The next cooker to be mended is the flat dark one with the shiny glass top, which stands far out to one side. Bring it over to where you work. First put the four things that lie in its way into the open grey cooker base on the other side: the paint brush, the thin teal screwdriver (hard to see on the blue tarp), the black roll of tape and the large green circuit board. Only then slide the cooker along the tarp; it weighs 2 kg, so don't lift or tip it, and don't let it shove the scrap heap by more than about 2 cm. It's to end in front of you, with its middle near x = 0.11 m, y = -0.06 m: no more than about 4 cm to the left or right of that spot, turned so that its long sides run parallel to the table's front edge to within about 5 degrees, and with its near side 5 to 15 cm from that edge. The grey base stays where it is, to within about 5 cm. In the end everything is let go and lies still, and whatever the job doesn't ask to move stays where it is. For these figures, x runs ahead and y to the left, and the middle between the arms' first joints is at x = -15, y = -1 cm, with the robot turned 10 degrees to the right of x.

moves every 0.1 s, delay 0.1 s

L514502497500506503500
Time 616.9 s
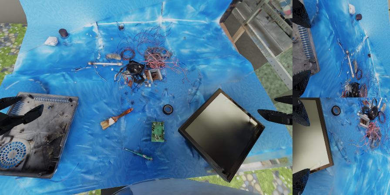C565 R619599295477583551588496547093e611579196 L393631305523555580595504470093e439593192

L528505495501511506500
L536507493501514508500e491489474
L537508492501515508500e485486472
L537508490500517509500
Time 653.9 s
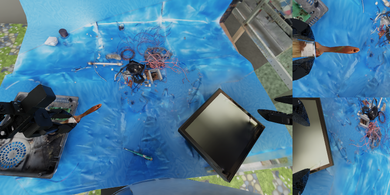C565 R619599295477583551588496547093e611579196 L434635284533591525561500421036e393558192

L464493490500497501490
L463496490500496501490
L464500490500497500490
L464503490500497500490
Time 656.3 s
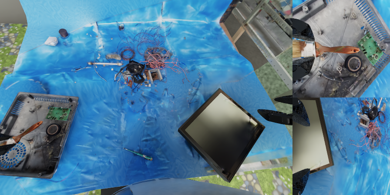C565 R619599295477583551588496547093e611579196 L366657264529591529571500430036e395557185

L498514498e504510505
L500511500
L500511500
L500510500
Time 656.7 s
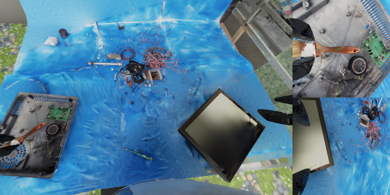C565 R619599295477583551588496547093e611579196 L366662264529591529571500430036e396560187

L500509499
L500508500
L500508500
L500507500
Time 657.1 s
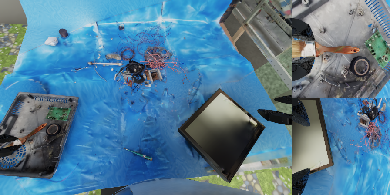C565 R619599295477583551588496547093e611579196 L365665264529591529571499430036e396562189

L500504499500499500519
L500501499500499500519
L500500500500500500517
L501500501500500500508
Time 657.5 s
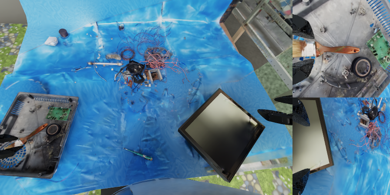C565 R619599295477583551588496547093e611579196 L365667264529591529572499430052e396563190

hold
hold
hold
hold
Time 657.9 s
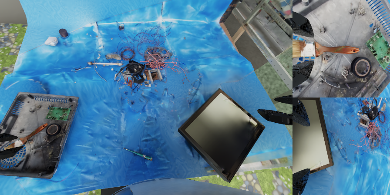C565 R619599295477583551588496547093e611579196 L366667264529591529572499430054e396562189

L501480500
L502461499
L515452500501503501500
L529453499501506500500
L543458497500509499500
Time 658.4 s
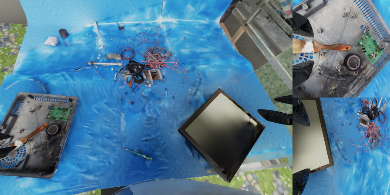C565 R619599295477583551588496547093e611579196 L370653263529591528570499429054e396556181

L545462497501511499500
L545468497501511499500
L541473496500510499500
L538479497500510499500
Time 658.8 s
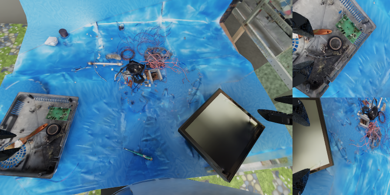C565 R619599295477583551588496547093e611579196 L387639262535590524560498420054e399551172

L535484497501510499500e507499490
L534489497501509499496e507501492
L536491498501509499500
L537495497500509499495
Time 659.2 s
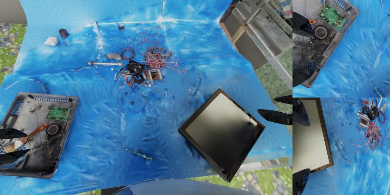C565 R619599295477583551588496547093e611579196 L403632261539590520547499412052e401550168

L538499496500509499500
L537503496500510499500
L537505496500510499500
L537508496500510499500
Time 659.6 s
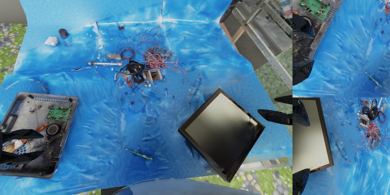C565 R619599295477583551588496547093e611579196 L418633260543589515535499407049e400549168

L538509496500510499500
L537510496499510499500
L537510496500510498500
L537509497500511498500e495506512
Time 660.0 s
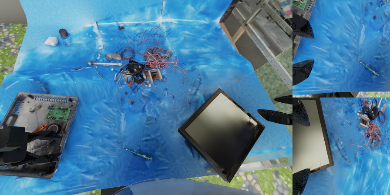C565 R619599295477583551588496547093e611579196 L430636259545589510524498403049e398549171

L537509496500511499500
L537509498500510499495
L537510497500510498495
L536510496500510499500
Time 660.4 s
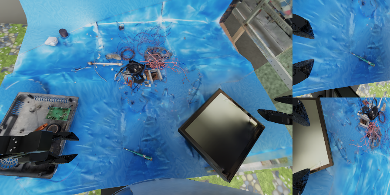C565 R619599295477583551588496547093e611579196 L446641258548588503509498400046e395552178

L536510496500510499500
L538509496500510498500
L536509496500510499500
L536509496500510499500
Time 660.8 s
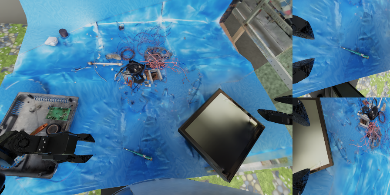C565 R619599295477583551588496547093e611579196 L459644256549587497498498400045e393555186

L537509497501510499500
L537510497500509499500
L538510496500508498500
L537510497500508498500
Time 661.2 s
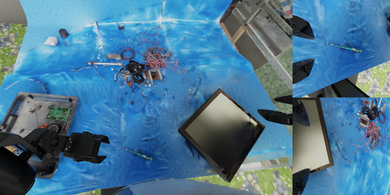C565 R619599295477583551588496547093e611579196 L473648255549587492485499401045e396563193

L536510496499508499500
L536510498500508499500
L537510497500507498500
L536512496500507498500
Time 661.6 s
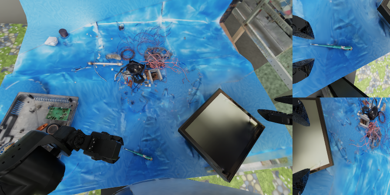C565 R619599295477583551588496547093e611579196 L489652254549586486473500404045e404575198

L535512496500507499500
L522508498500504500500
L518507498
L516510498499501500500
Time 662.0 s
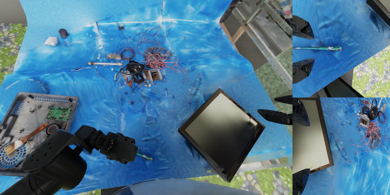C565 R619599295477583551588496547093e611579196 L498655253549586484467501406045e411582201

L518510496
L512508498
L509508498
L507508499
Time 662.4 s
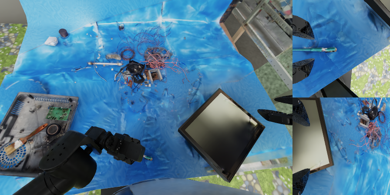C565 R619599295477583551588496547093e611579196 L505659252549585482466500406045e416585202

L506507499
L505506499
L504506499
L504506499
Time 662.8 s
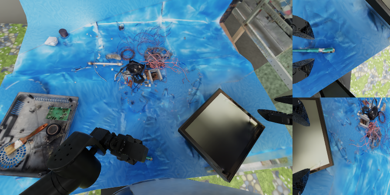C565 R619599295477583551588496547093e611579196 L507661251549585482466500406045e417586202

L504506499
L503505500
L501503500
hold
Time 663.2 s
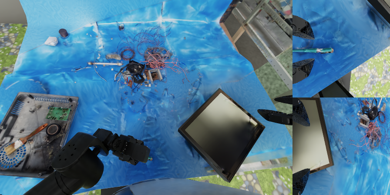C565 R619599295477583551588496547093e611579196 L508663251549585482466500406045e419587202

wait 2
L501507498501499500500
L502514496501498500500
L503514493
L505511495
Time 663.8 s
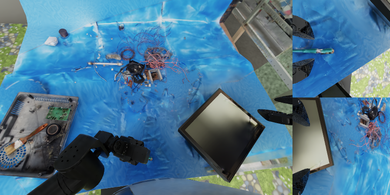C565 R619599295477583551588496547093e611579196 L509666251549585484468501405045e419587201

L504506498499500500460
L501502499499500500460
L500500500500500500465
L500500500500500500484
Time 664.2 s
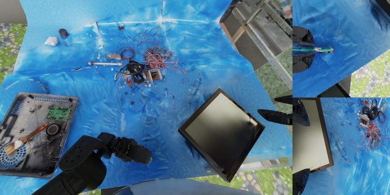C565 R619599295477583551588496547093e611579196 L510668250549585484468500405012e421588201

L500500500500500500489
L500500500500500500489
L500500500500500500489
L499491500
L499483500
L495471502
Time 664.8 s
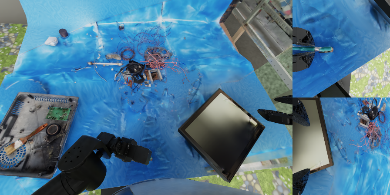C565 R619599295477583551588496547093e611579196 L510666250549585483468500405012e420588200

L491464502
L493476503
L498492502
hold
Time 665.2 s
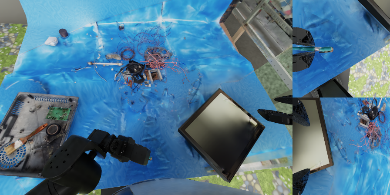C565 R619599295477583551588496547093e611579196 L508656250550585484468500405012e417585200

hold
L483489499
L468478499
L456469500501501501490
L453466500
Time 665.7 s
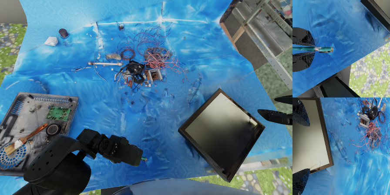C565 R619599295477583551588496547093e611579196 L500651250549585483468500405012e411580198

L450466500501502501490
L450467501
L455475502
L461482501501501501490
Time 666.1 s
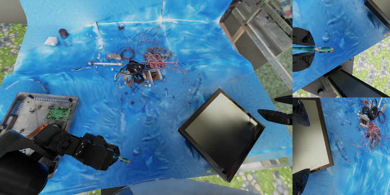C565 R619599295477583551588496547093e611579196 L481637249549585482466500406012e396564195

L463487499
L462490500500501501490
L460495500
L460498501500501501490
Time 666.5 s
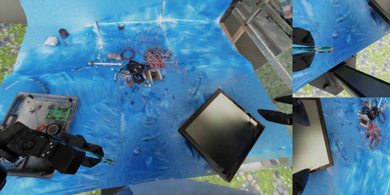C565 R619599295477583551588496547093e611579196 L467632248549585481464500407012e389550193

L461502500
L461504500
L462507499500500501490
L462509500
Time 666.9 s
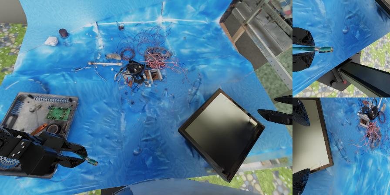C565 R619599295477583551588496547093e611579196 L451633248548585480462500408012e389546187

L463511500
L463511499500500500490
L464511499
L463512499
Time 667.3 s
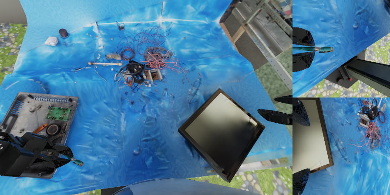C565 R619599295477583551588496547093e611579196 L438636247548585480461501408012e389545185

L463511499500500500490
L463511500500501501490
L464511501
L465511500e497503512
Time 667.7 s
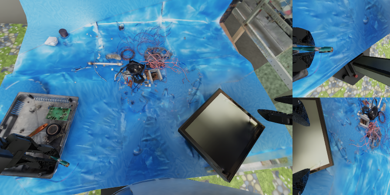C565 R619599295477583551588496547093e611579196 L424641247547586480460500409012e388544188

L464511499e497503514
L464511500499500500490
L464512500
L463513500
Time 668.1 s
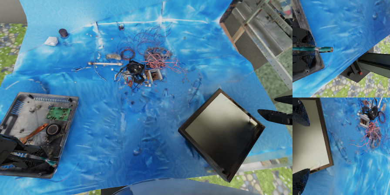C565 R619599295477583551588496547093e611579196 L411645247547585479459500409012e386545194

L468519498
L473524499
L485517500
L494517502
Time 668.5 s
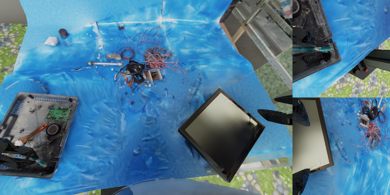C565 R619599295477583551588496547093e611579196 L399653246547586478459499409012e387550203

L496519502
L498521501
L499513503
L499511502
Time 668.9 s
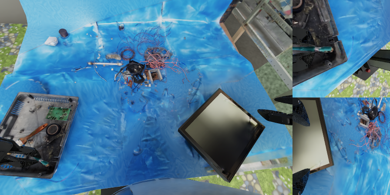C565 R619599295477583551588496547093e611579196 L397659246547586478459499409012e389557205

L499510501
L501510500
L501508501
L501507501
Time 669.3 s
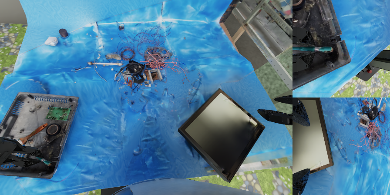C565 R619599295477583551588496547093e611579196 L397663246547586478459499409012e391561208

L500507501
L500507501
L501505501
L501501501501500499517
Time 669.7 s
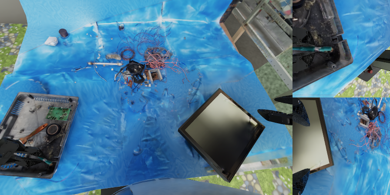C565 R619599295477583551588496547093e611579196 L397666246547586478459499409012e393563210

L500499501501500500517
L500499500500500500515
L500499500500501500506
hold
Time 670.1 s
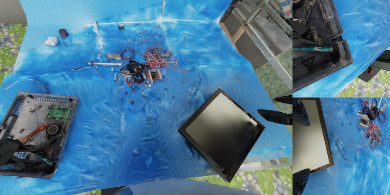C565 R619599295477583551588496547093e611579196 L397666246547586479459500409028e393563209

hold
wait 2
L499482500
L499464500
L493451498500501501540
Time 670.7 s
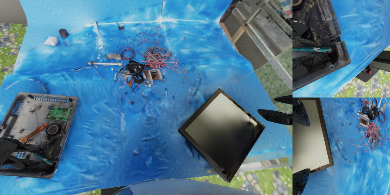C565 R619599295477583551588496547093e611579196 L397661247548585479459500409028e391559208

L490448494499501501540
L485452493499501501540
L483457492499502501538
L490476495499501500526
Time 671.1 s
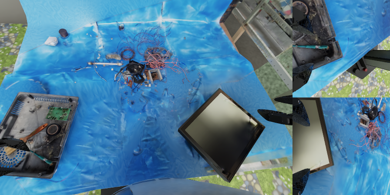C565 R619599295477583551588496547093e611579196 L392640244547586478459499409076e383540203

L497492500501500500516
L500499500500500500506
hold
hold
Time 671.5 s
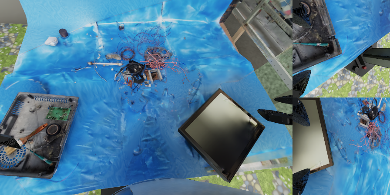C565 R619599295477583551588496547093e611579196 L391638244547586479459500409093e383537202

hold
hold
R501501499e500500500
R503506498499499500500e499500498
R506513495497498500500e498500496
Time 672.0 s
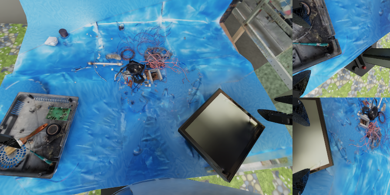C565 R619600295477583551588495548093e611579196 L391638244547586479459500409093e383537202

R509519492496497500500e497500494
R511524489495496501500e496500492
R514529486495496501500e495499491
R515532483495495502500e494499489
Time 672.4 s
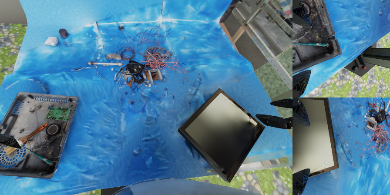C565 R623609292473585544584498554093e610579193 L391638244547586479459500409093e383537202

R514535479495495503500e493499488
R515536476495495503500e492498487
R513537472496495504500e492498486
R513537470498495505500e491497485
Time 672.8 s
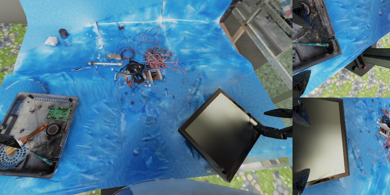C565 R627623283466586537578505562093e607578188 L391638244547586479459500409093e383537202

R512536467499496505500e491497485
R511534465500497505500e490496485
R509531464502497506500e490496485
R508528463503498505500e491495485
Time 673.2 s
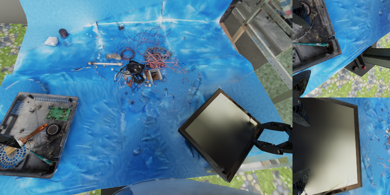C565 R631636271457583535573509568093e603577183 L391638244547586479459500409093e383537202

R508524462504500504500e490494485
R507520463505501504500e490494486
R507517464506502504500e491495487
R507513466506502502500e492495488
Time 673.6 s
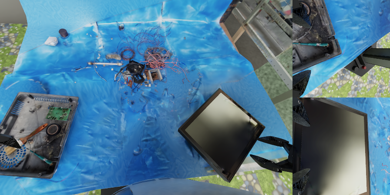C565 R633643259452578540571507570093e600575178 L391638244547586479459500409093e383537202

R506510468505503501500e492495489
R506507471505503501500e493495490
R505505474504503501500e494495492
R505504479503503500500e495496493
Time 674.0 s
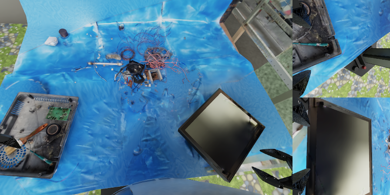C565 R635646248452573548573503569093e597574174 L391638244547586479459500409093e383537202

R503502485503503499500e495497494
R502501490e497498496
R501501494e499499499
hold
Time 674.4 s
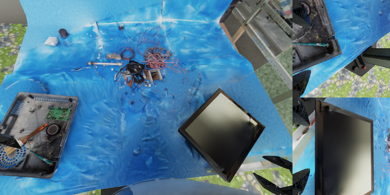C565 R636647242454572552575500567093e596573172 L391638244547586479459500409093e383537202

hold
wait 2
R500506500
R500512500
R500515502e514494502
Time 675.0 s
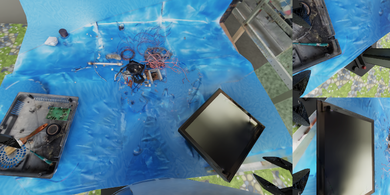C565 R636649242454572552575500566093e596573173 L391638244547586479459500409093e383537202

R501515503e517492501
R500516498
R499517499
R500515502
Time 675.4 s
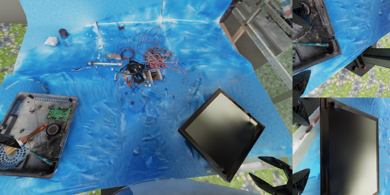C565 R636655242454572552575500566093e601571174 L391638244547586479459500409093e383537202

R500515503e511500508
R500515503e512499508
R498515500
R498516501
